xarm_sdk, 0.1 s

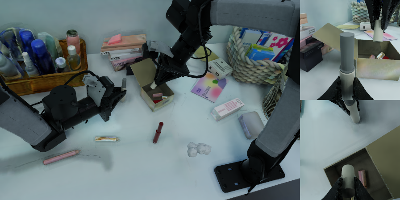R 294 -192 97, -13 49 -86, 97 -11 -21, 14. L 298 -82 54, 43 -90 -7, -90 -43 1, 14. Camera -86 -8 574, 53 -24 -81, -23 -96 13
right.set_servo_cartesian([294.2, -192.1, 96.5, -166.1, -27.3, 77.0])
right.set_gripper_position(128)
left.set_servo_cartesian([298.2, -82.1, 53.8, 173.5, -86.1, -58.0])
left.set_gripper_position(125)

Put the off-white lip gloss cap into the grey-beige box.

right.set_servo_cartesian([293.8, -192.0, 96.6, -166.0, -27.4, 77.0])
right.set_gripper_position(0)
left.set_gripper_position(0)
